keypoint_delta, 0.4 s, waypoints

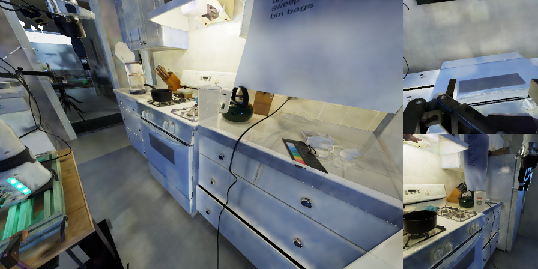R -492 32 618, -1 100 4, -63 -3 77, 88. Camera 310, 1 48 88, 100 -2 0

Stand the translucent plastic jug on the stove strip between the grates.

R542502497512498508516500511
